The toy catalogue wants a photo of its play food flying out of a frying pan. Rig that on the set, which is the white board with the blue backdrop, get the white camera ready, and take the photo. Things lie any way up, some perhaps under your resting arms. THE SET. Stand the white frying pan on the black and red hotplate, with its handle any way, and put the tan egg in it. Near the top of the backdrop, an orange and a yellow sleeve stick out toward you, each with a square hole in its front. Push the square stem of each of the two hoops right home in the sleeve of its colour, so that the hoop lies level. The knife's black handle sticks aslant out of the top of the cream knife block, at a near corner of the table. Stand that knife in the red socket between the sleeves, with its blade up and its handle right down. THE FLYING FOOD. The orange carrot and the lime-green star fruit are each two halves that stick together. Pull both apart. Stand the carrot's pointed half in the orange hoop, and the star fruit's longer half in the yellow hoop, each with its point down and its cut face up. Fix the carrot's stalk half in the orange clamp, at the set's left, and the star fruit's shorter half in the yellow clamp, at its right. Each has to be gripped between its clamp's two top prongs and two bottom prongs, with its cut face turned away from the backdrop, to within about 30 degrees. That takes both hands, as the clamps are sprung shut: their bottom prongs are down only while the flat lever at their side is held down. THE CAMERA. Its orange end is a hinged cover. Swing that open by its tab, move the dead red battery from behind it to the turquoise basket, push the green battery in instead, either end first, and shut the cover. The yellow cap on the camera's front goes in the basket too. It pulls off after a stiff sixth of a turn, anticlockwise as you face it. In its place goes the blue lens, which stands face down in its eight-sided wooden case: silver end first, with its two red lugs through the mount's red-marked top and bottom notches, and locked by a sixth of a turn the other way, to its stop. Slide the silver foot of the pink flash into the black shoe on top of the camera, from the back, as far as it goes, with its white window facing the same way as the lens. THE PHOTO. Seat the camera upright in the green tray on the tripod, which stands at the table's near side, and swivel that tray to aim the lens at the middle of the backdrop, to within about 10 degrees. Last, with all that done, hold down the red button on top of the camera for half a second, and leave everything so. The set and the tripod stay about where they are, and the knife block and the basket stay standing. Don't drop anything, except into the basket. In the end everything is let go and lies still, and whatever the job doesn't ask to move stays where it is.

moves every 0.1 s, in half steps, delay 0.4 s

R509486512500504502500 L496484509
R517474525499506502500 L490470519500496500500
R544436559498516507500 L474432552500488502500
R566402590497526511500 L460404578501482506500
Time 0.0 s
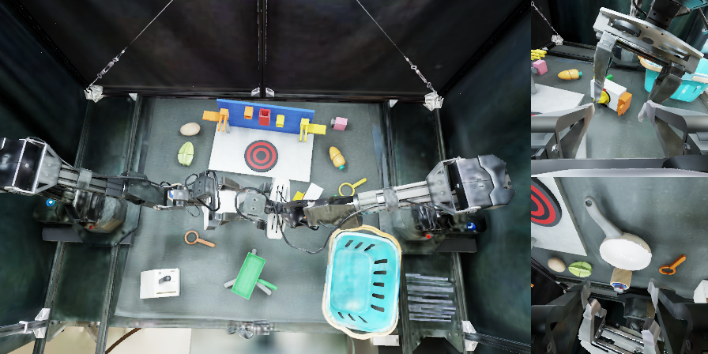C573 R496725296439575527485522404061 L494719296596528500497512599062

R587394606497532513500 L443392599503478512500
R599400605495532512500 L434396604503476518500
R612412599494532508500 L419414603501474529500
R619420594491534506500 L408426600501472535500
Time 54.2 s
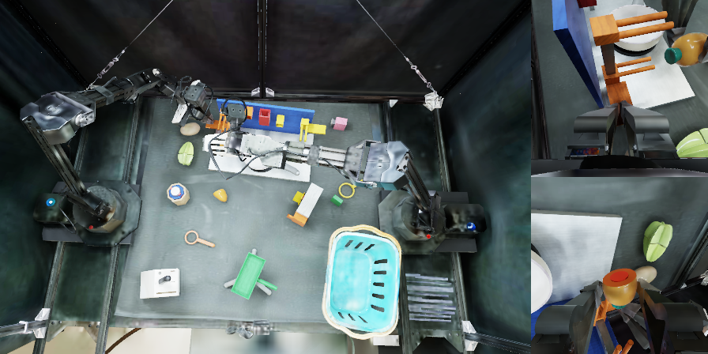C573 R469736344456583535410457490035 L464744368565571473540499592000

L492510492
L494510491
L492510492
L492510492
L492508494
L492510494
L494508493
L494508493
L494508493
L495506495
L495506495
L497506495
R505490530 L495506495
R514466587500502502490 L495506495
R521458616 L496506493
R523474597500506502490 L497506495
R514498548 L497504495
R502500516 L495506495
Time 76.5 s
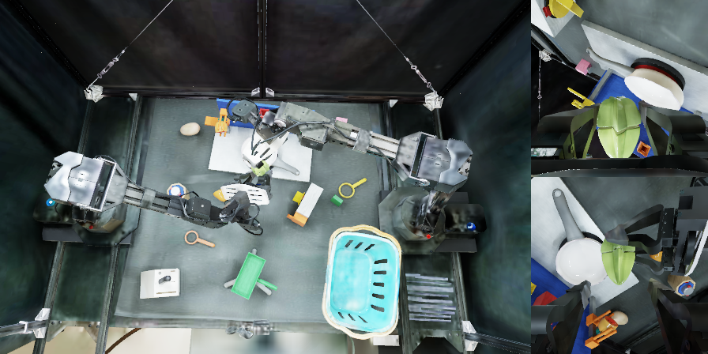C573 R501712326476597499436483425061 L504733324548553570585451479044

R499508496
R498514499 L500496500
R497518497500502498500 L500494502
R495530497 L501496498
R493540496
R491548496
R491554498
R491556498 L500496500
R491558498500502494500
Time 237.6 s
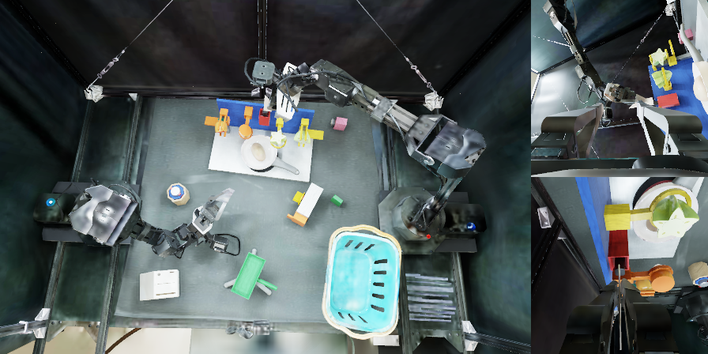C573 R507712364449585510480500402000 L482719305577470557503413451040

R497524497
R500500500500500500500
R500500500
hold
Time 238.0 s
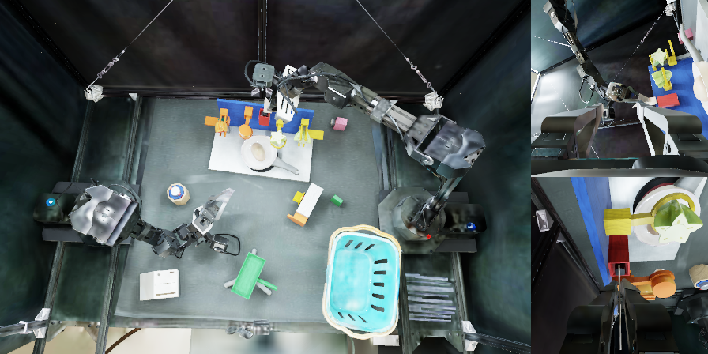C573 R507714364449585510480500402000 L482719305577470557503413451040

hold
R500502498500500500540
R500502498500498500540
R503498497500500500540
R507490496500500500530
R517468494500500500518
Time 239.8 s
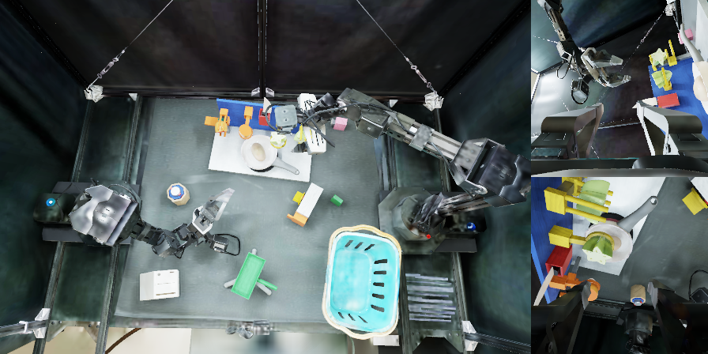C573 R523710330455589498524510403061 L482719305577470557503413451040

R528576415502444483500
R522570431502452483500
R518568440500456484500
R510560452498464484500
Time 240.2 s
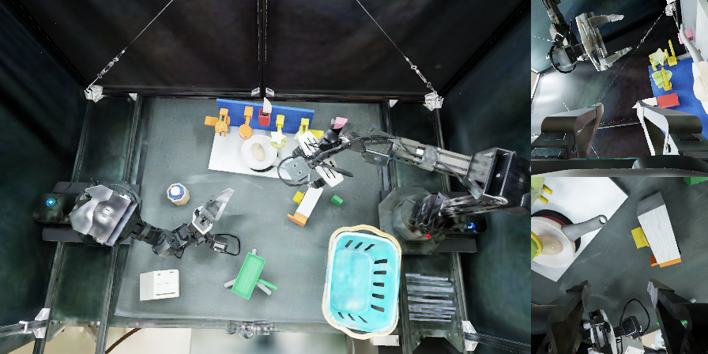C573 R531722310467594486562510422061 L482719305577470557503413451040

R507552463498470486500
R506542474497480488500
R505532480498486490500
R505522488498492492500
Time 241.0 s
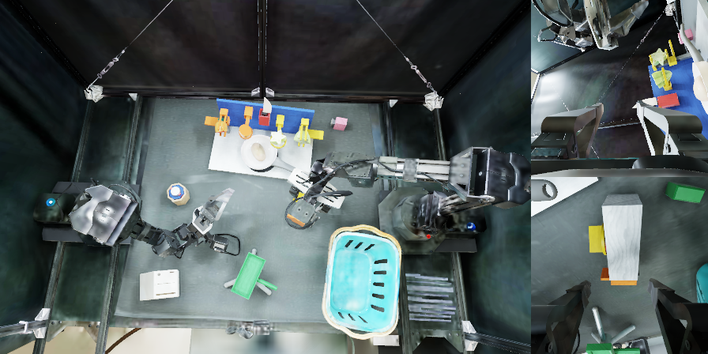C573 R534735297484596478586502449061 L482719305577470557503413451040

R504512493
R504512493
R502512493
R504514493
R504512493
R504514493
R504512493
R505512495
R504512493
R504512493
R505514495
R504514493
R504512493
R504512493
R502512493
R504512493
R504512493
R505512495
R504512493
R504512493
R504518493
R504524491499496494500
R505534488499496494500
R504540484497496495500
R502544483497496495500
R502544483
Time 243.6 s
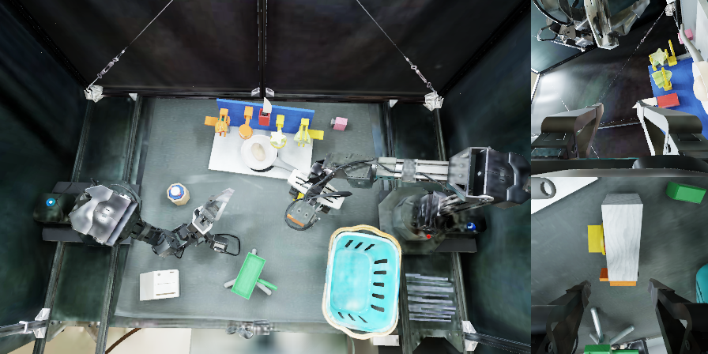C573 R533736297485596478586502449061 L482719305577470557503413451040

R502546483
R500546484
R502540485
R503536487
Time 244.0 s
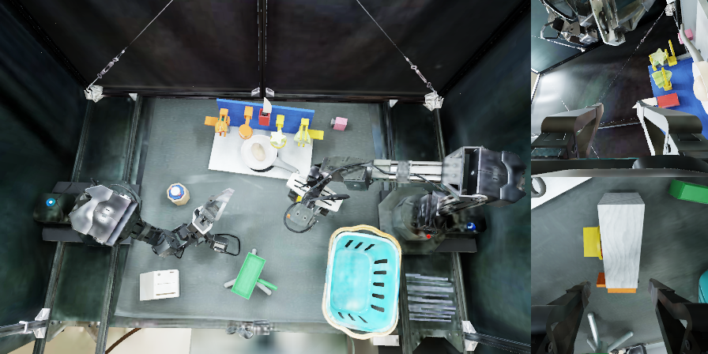C573 R533741296485596478586501450061 L482719305577470557503413451040

R505530488
R505524488
R508520490
R508516490
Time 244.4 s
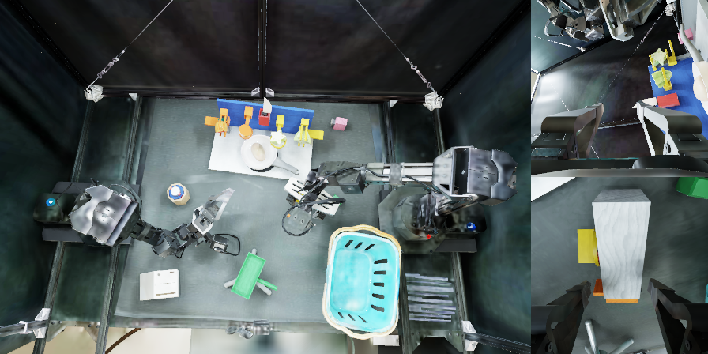C573 R532746295485596478586501450061 L482719305577470557503413451040

R508514490
R508514492
R506514492
R505510495
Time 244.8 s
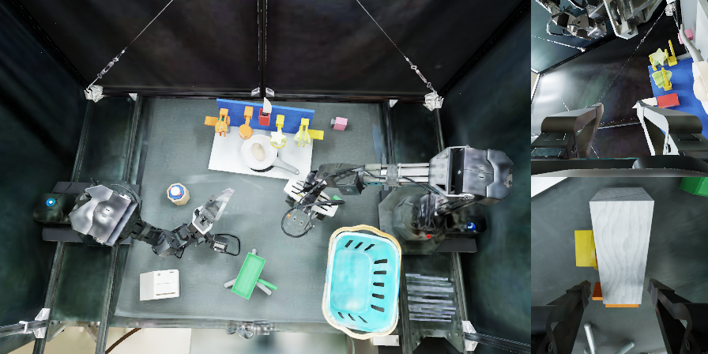C573 R532748294485596478586501450061 L482719305577470557503413451040

R505508495
R505508495
R505508495
R505508495
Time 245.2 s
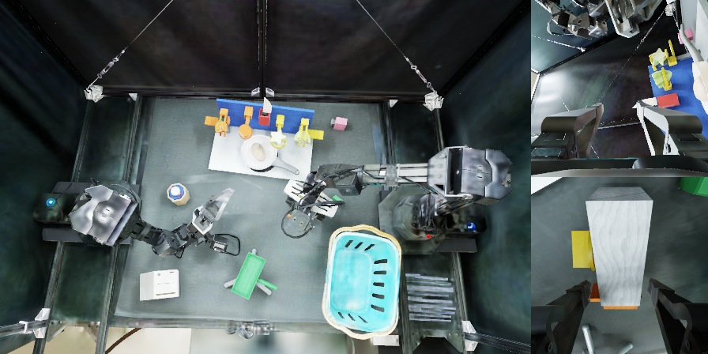C573 R532749294486596477587501450061 L482719305577470557503413451040

R505508497
R503504497
R503502497
hold
R503502497
hold
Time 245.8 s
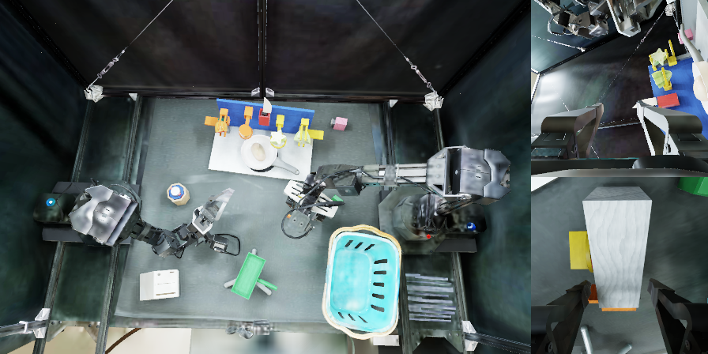C573 R533749294487596477587500450061 L482719305577470557503413451040

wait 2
R502502500500500500460 L500498500500500500522
R502502500500500500460 L500500500500500500522
R500500500500500500460 L502500500500500500512
R498500500500500500461
R500502500500500500461
R500500502502500500461
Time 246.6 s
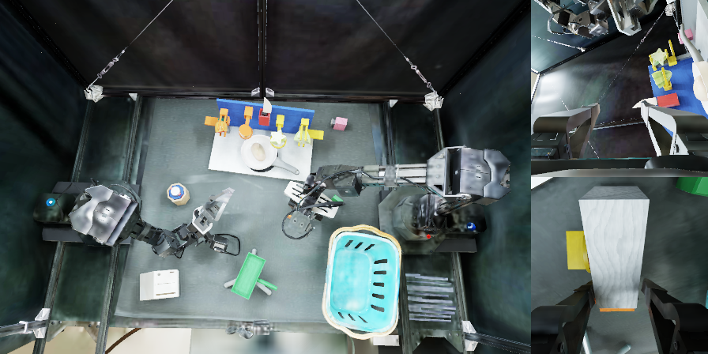C573 R533749293487596477587500450040 L482719305577470557503413451060

hold
L493498514495496497500
L487498530491492496500
L470498569473482484500
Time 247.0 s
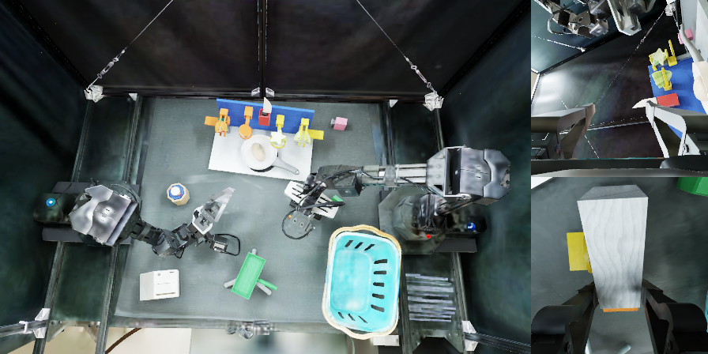C573 R533750293487597477587500451040 L482719305577470557503413451061

L452498605459472475500
L447498608448470466500
L451502591444474459500
R498488500 L467504556444480450500
R499480502 L478506535445484448500
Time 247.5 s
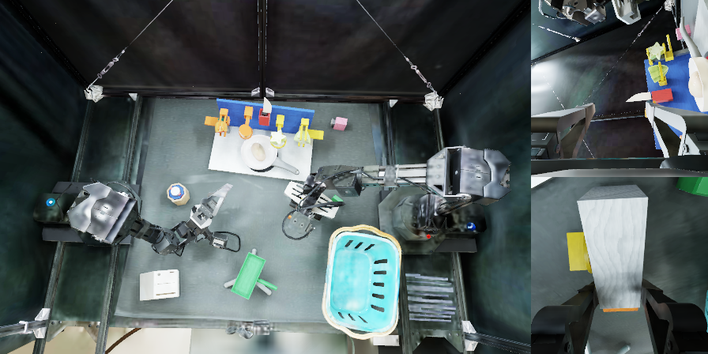C573 R533750293488597477587500451040 L478719314570473567498407464061

R496450501 L497506503446490443500
R492422502 L513506480448496441500
R477410500489502515490 L530506449447504439500
R466410494479504524490 L540506430447508439500
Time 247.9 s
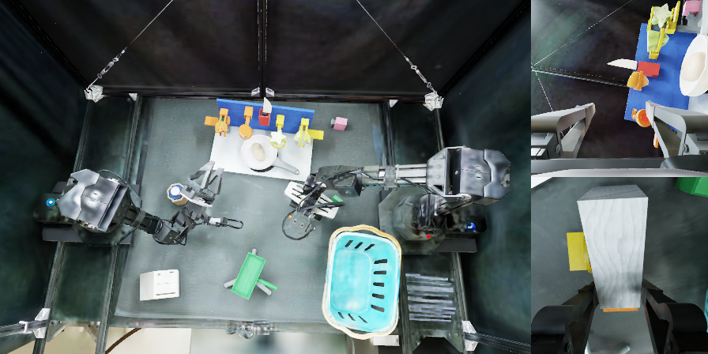C573 R534750293489597477587498451040 L471720326553482583473404496061

R448420491460508537490 L548506405446510442500
R435426488444512547490 L552506390446512442500
R428428485437516551490 L551506376447516447500
R432432482432518550490 L547506370449518453500
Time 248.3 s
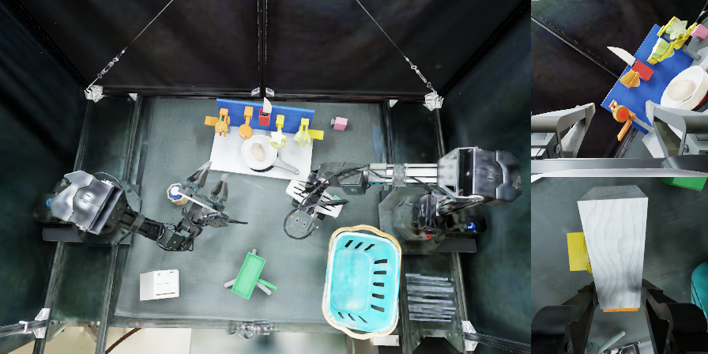C573 R533739291487595471587497452040 L474722320548491587441423525061

R434440477430516549490 L540504374455516460500
R435440479429514547490 L533502380459516467500
R435438481429514547490 L524502393466514473500
R438436483429514547490 L518500402470514479500
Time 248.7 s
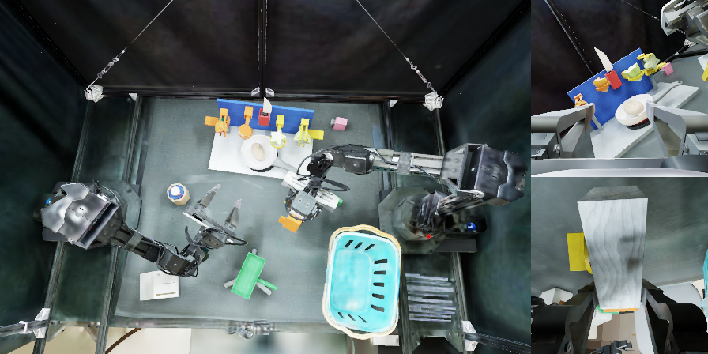C573 R523728287461572442585504448040 L482723300554502584424459550061

R441438486433514544490 L514500416475512484500
R446442491437514543490 L512496427480510487500
R454448491444510539490 L511496439484508487500
R460450488449508536490 L511496448487506489500
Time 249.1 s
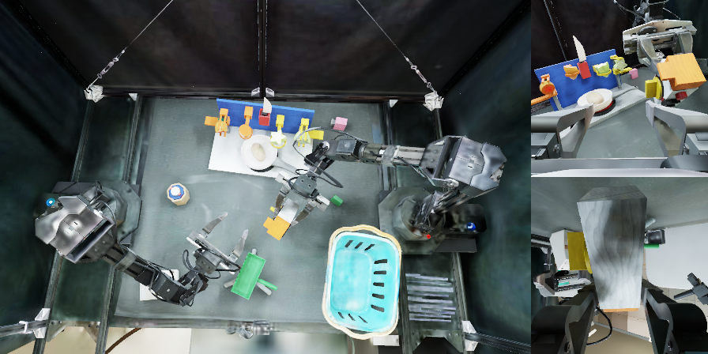C573 R513720282443530423581504442040 L486723281562510578424486563061

R466456490458506531490 L509496463490506492500
R467458494464506528490 L508496475493504496500
R473460499471506526490 L508496483495502497500
R479466499479504522490 L508496490
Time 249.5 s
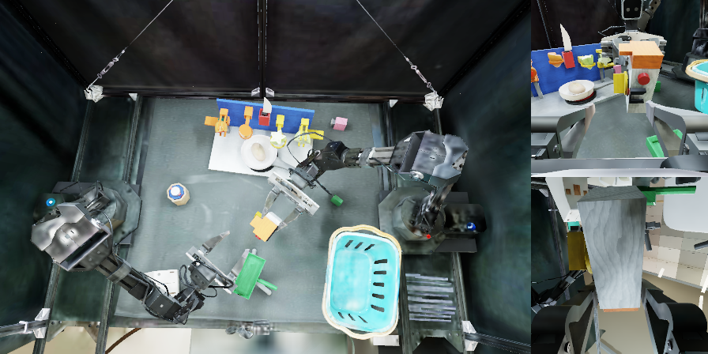C573 R505713279436490424577500436040 L487724271566513574426497567061

R486470502486502516490 L506496490
R489474505491502513490 L508494492
R493480506494502510490 L508496490
R497482505496502509490 L506496492
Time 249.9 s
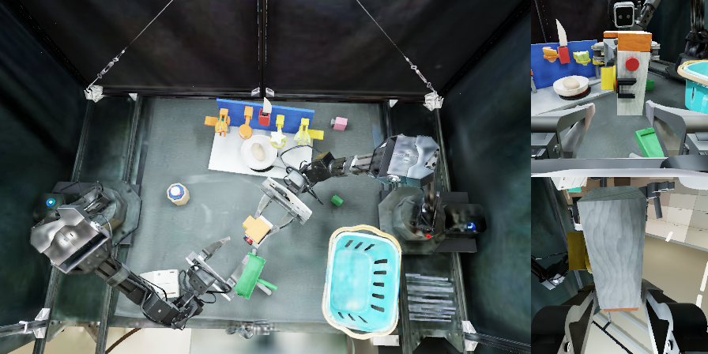C573 R500709277436468430575497434040 L487724269567515573427500568061

R497482505500500508490 L506496492
R499482502500500506490 L506496492
R499484504500500506490 L506498492
R499486504500500506490 L506496492
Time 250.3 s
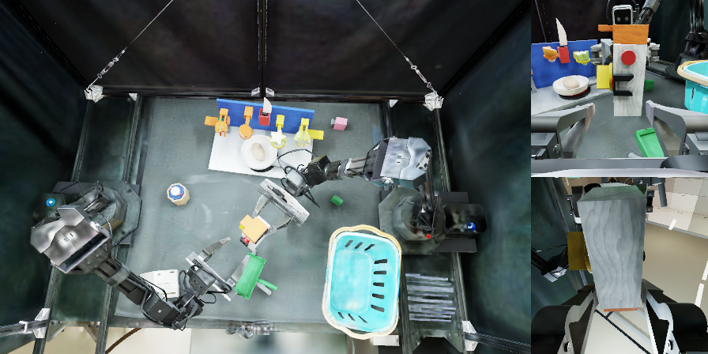C573 R499708277437464432574496433040 L487724268567515573427500568061

R499486504 L506496492
R499484504 L506496492
R499484504500500506490 L508494492
R499482504501500506490 L506496492
R499482504501500506490 L506496492
R499484504500500506490 L506496492
R499484504500502506490 L506496492
R499482502502500508490 L506496492
R499484504500500506490 L507496494
R499484504 L506496492
R499482504500500506490 L506498492
R499482504500500506490 L506496492
R499484504501500506490 L506494492
R499484504500500506490 L505496495
R499484504500500506490 L505496495
R499482504501502506490 L505496495
R499482504501502506490 L504494493
R499484504 L505496495
R499482504500500506490 L505496495
R501482504500500506490 L505496495
R501480504500500506490 L509498496501502496500
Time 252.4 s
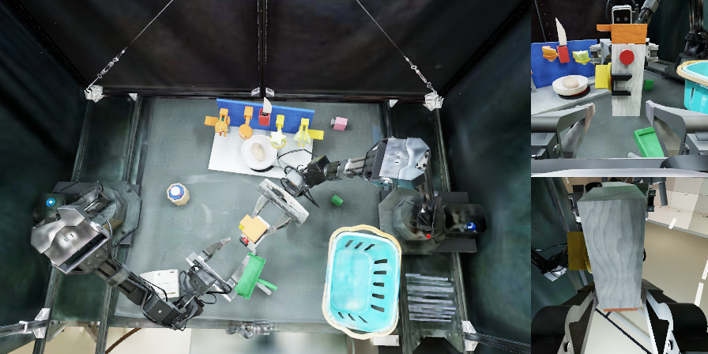C573 R499708277437464432574496433040 L487724268567515572427500568061

R499482504500500506490 L512504497
R499482504500500506490 L516512498504500493500
R501480504500500506490 L518518499508500492500
R501482504500500506490 L523514509507498494500
R499482504500500506490 L525508518505498495500
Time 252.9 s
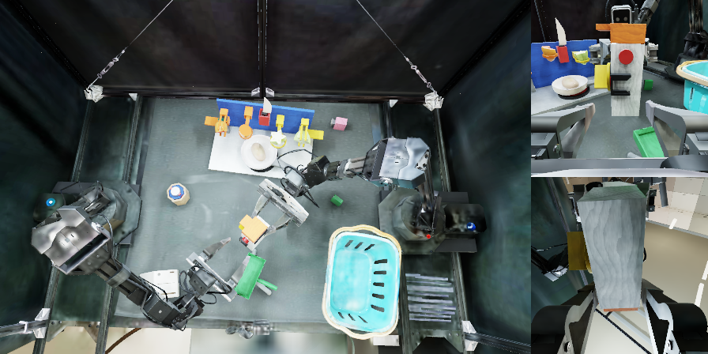C573 R499708277437464432574496433040 L488724268568514572427501568061

R499482504500500506490 L529502526
R501482504500500506490 L530500529
R501482504500500506490 L530496529
R499482504500500506490 L530496529
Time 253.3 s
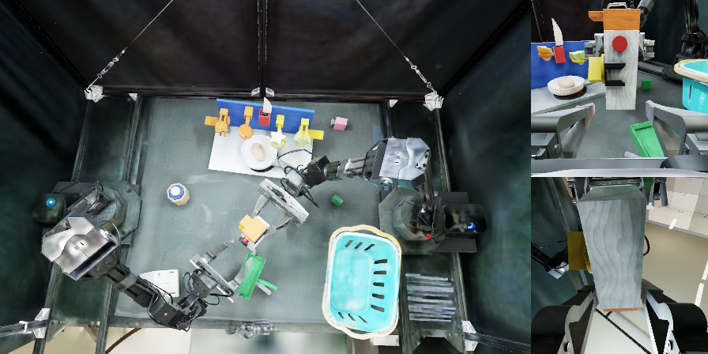C573 R499708277437464432574496433040 L490728268568509572427500569061

R501484504500500506490 L527498526
R501484504500500506490 L524498523
R499484504 L519498518
R499484504 L516496514
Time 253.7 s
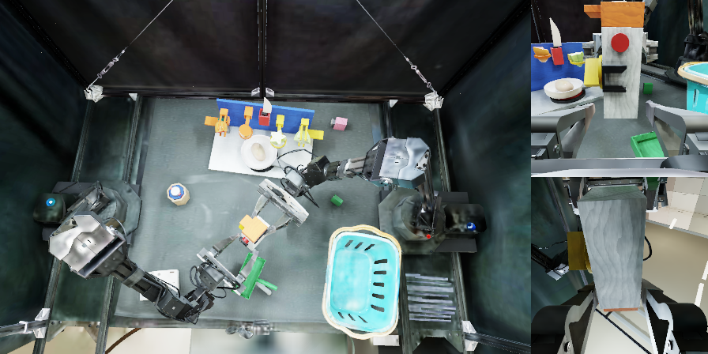C573 R499708277437464432574496433040 L494728273568509573427501568061

R499484504501500506490 L513496509
R499482504501500506490 L508496508
R499484504 L507496504
R499484504500502506490 L507496504
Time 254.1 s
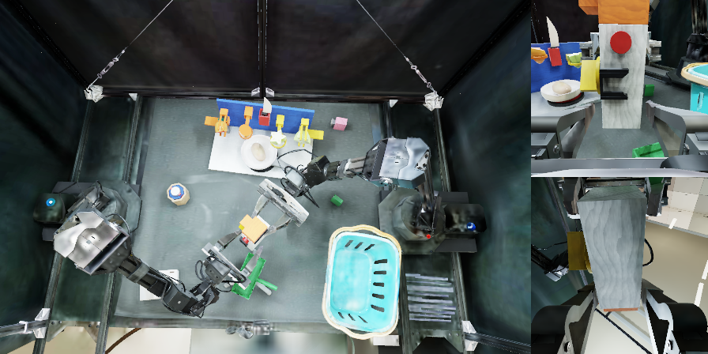C573 R499708277437463432574496433040 L497729275568509573427500568061

R499482504500500506490 L508496506
R499482504500500506490 L508496506
R501482504500500506490 L507496504
R501482504500500506490 L507494504
R499482504500500506490 L507494504
R499482504500500506490 L505496505
R499484504500500506490 L503498503
R501482504500500506490
R501484504
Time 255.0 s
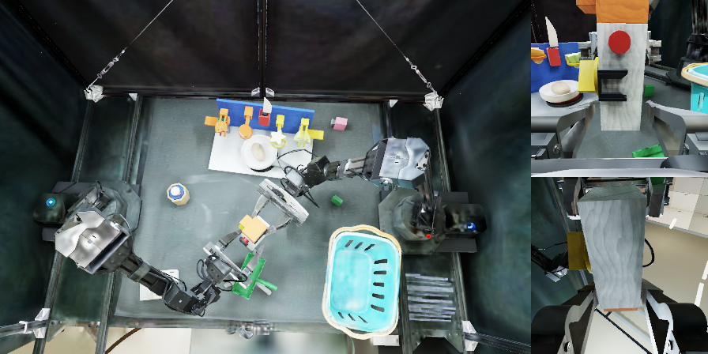C573 R499708277437463432574496433040 L497729276568508573427501568061

R499484504501502506490
R499482504500500506490
R499484504501500506490 L500498500500500500460
R501484504501500506490 L500498500500500500460
R499482504500500506490 L500498500500500500460
R501484504 L500500498500500500461
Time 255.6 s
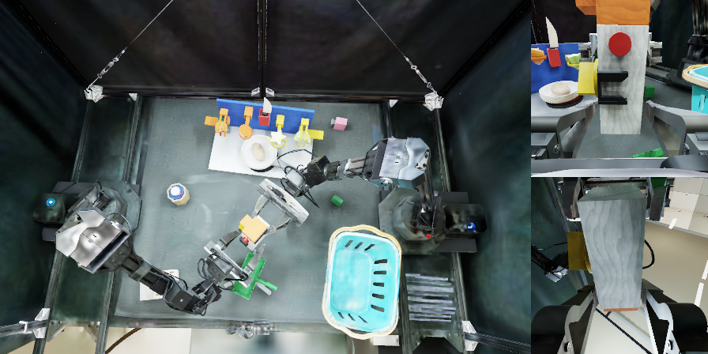C573 R499708277437463432574496433040 L498728276568508573427501568061

R501484504 L500500500500500500461
R501482504501500506490 L500500500500500500461
R501484504
R501484504
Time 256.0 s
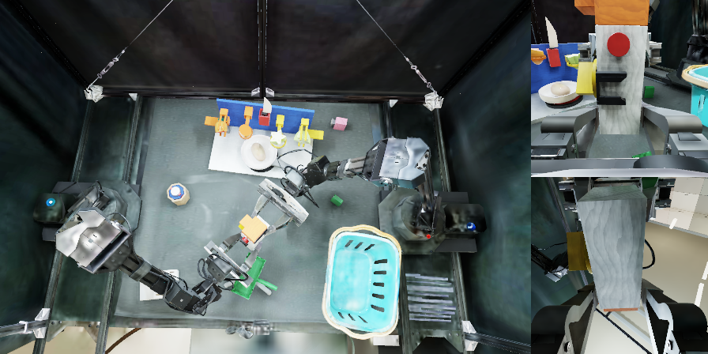C573 R499708277437463432574496433040 L498728276568508573427501568040

R501484504
R501484504
R501484504
R501484504
R500484502
R500484502
R500484502
R500486502
R500486502
R500488502499500504522
R500488502499500504522
R506492507499502504519
R509508512
R521522526
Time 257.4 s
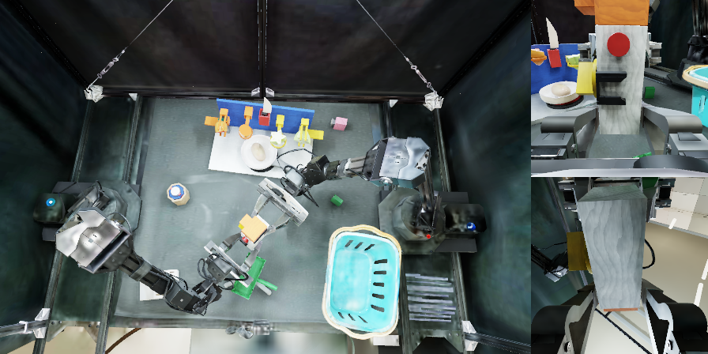C573 R499708278437463432574497433042 L498728276568508573427501568040

R533534541
R547520548498496486500
R555506544498488478500
R564484525500474459500 L492492494503504503490
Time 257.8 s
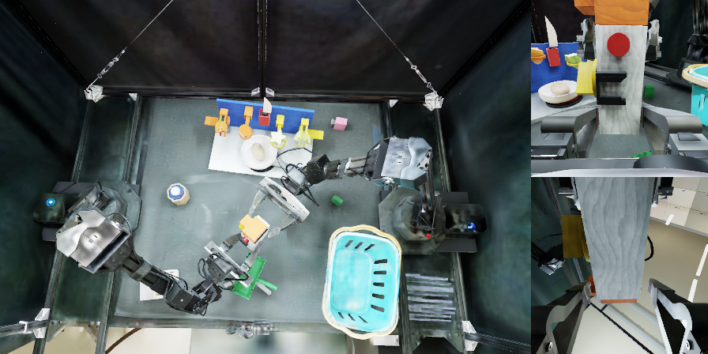C573 R500705278440460431575501434060 L498729276568508573427501568040

R570470507502462442500 L484488487504508509490
R565482498507464430500 L456478474516522529490
R559498495512468427500 L434468459526536545490
R545514499518476425500 L427472463534542551490
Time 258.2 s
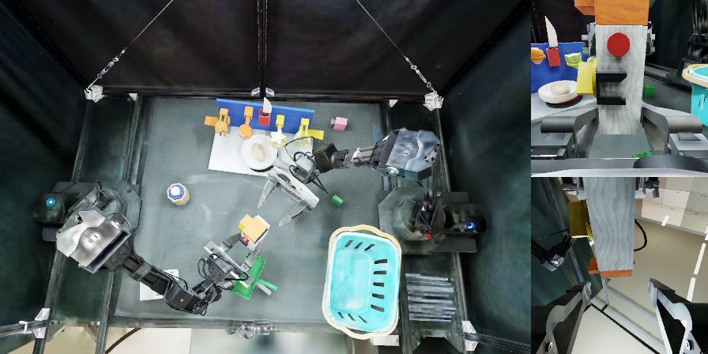C573 R509703286442466426580492441061 L498729276568508573427500568040

R536520505521482427500 L432482478536540553490
R526530512524490426500 L449498501541536554490
R517536518526496425500 L461506516542532553490
R506540523529504427500 L479518530543528555490
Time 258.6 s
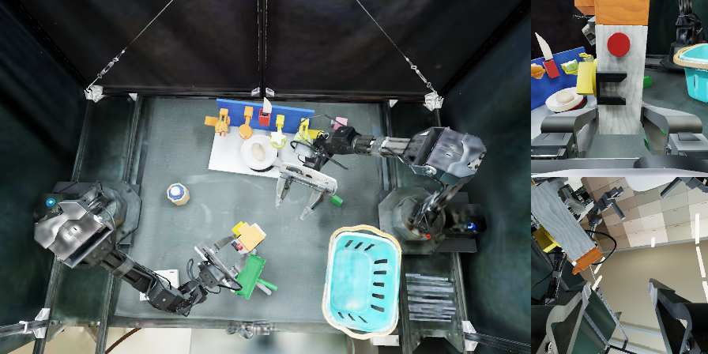C573 R520699284452493413581458458061 L489725271577516562443473578040

R497540528531508428500 L493526539545524557490
R483542531534514431500 L515532560542516553490
R475542531537518435500 L531534573540510550490
R463540532539522443500 L540534576532504544490
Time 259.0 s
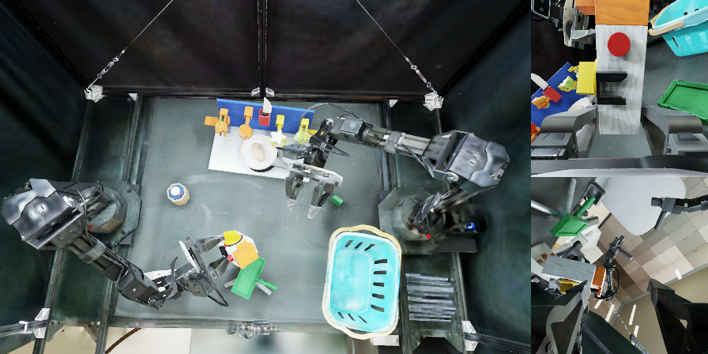C573 R525702286461527412556431454061 L481725271582528550476437574040

R453538533537524449500 L545532573524500537490
R443538529533524459500 L544526561515498527490
R439538526532524465500 L541524554509496520490
R437536518528522472500 L533520541505496513490
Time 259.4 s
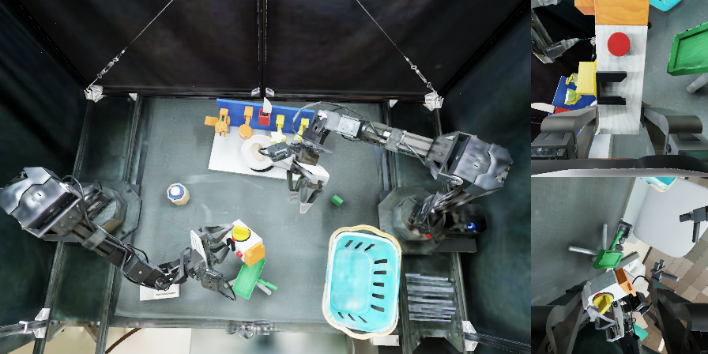C573 R522707292471560425519427434061 L485730282575539552506416554040

R437534514525520477500 L529516532504496509490
R442532507519516485500 L520512522501496506490
R449530503516512490500 L514506515501498504490
R463526499511506495500 L510504508
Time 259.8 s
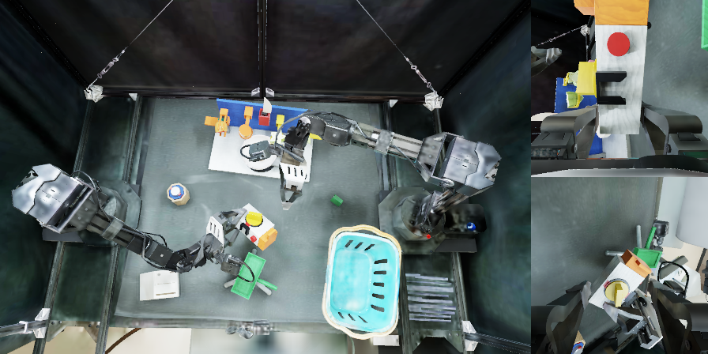C573 R513711296477579443492440420061 L492734293569545557519413546040

R471524499507504496500 L507504504
R479522499 L505502503
R484518502 L505502503
R486518502 L505500503
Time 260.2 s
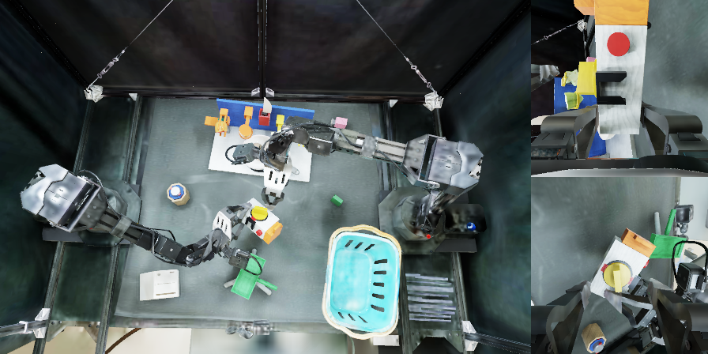C573 R506713296479586453481450416061 L494735295567546559521413544040

R488516501 L505502503
R490516501 L504502501
R490518501 L505502503
R489516499 L505502503
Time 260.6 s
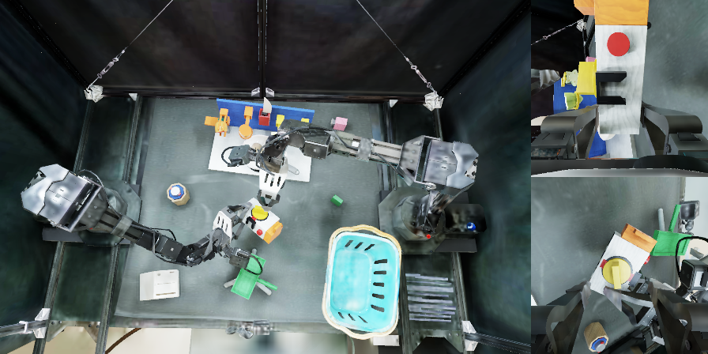C573 R505714296480587455480451415061 L494735295567546559521413544040

R490516501 L504502501
R490516501 L505502503
R490516501 L505502503
R490518501 L504502501
R490518501 L505502503
R492514500 L505500503
R491512498 L504502501
R492510500 L504502501
R494512500 L504500501
R494510500
